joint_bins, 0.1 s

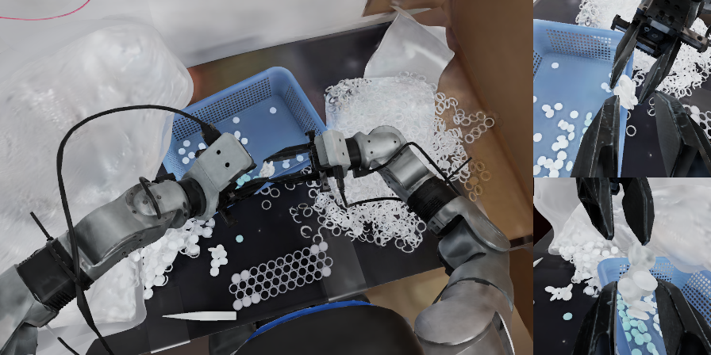R joints -32 -39 34 19 43 -22 64, 276 -30 128, 7 100 -6, 99 -6 13, 24. L joints -89 72 -83 -27 -89 24 -11, 266 -4 161, 23 -79 -57, -94 -33 7, 21. Camera 104 24 705, 27 -7 -96, -26 -97 0

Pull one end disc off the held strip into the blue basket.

128 128 128 128 128 128 128 0 129 127 128 129 128 128 128 61
